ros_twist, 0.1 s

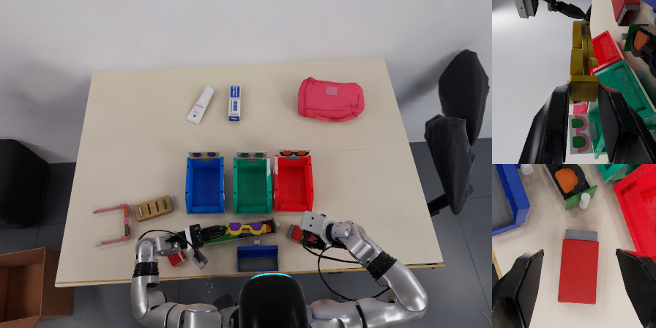R 239 -127 98, 20 57 -79, 95 -31 2, 57. L 236 102 124, 26 -96 -7, -1 7 -100, 21. Camera 33 38 1035, 41 0 -91, 0 -100 0

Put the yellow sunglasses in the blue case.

right_twist: {linear: {x: 0.027, y: 0.164, z: 0.187}, angular: {x: -0.21, y: 0.03, z: 0.40}}
right_gripper: {position: 0.036}
left_twist: {linear: {x: 0.000, y: 0.000, z: 0.000}, angular: {x: 0.00, y: 0.00, z: 0.00}}
left_gripper: {position: 0.000}
